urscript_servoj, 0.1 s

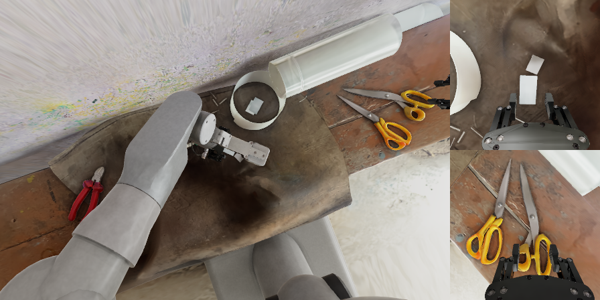R joints -13 62 -6 -65 16 0 56, 319 -505 124, 34 38 -86, 75 -67 0, 41. L joints -52 11 96 -47 6 -5 -59, 377 37 38, -18 -21 -96, -76 65 0, 39. Camera 318 56 767, 7 -3 -100, -34 -94 0
servoj([-0.2232, 1.0813, -0.1072, -1.1287, 0.2803, 0.0067, 0.9797]) # right
rq_move(104) # right
servoj([-0.9161, 0.1851, 1.6779, -0.8272, 0.1030, -0.0930, -1.0212]) # left
rq_move(110) # left

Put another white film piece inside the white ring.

rq_move(102) # right
servoj([-0.9119, 0.1840, 1.6717, -0.8253, 0.1014, -0.0938, -1.0163]) # left
rq_move(108) # left
